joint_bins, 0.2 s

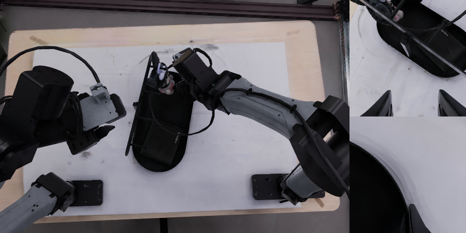R joints 44 105 59 -19 6 14, 306 -44 24, 39 21 -90, 47 -88 -1, 5. L joints -34 59 69 -72 12 29, 168 151 237, 26 -43 -86, -91 -41 -7, 45. Camera 60 6 799, 19 -1 -98, -3 -100 0

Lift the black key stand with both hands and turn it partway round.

128 128 128 128 128 128 0 97 119 124 132 96 76 120
